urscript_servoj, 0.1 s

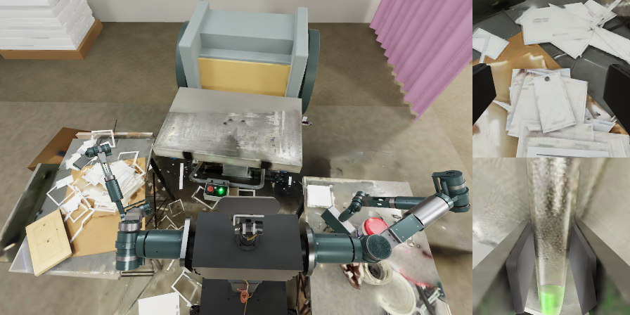R joints 6 31 -54 -113 83 41 105, 194 -436 16, -10 15 -98, -80 -60 -1, 21. L joints -116 -69 67 -84 14 81 -30, 515 885 180, 33 58 -75, 87 -50 0, 73. Camera -190 21 1320, 54 3 -84, 3 -100 -1
servoj([0.1065, 0.5486, -0.9441, -1.9802, 1.4465, 0.7089, 1.8389]) # right
rq_move(189) # right
servoj([-2.0273, -1.2069, 1.1726, -1.4739, 0.2495, 1.4070, -0.5293]) # left
rq_move(21) # left

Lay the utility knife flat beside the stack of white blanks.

servoj([0.1233, 0.5473, -0.9416, -1.9793, 1.4864, 0.7295, 1.8332]) # right
rq_move(209) # right
rq_move(19) # left
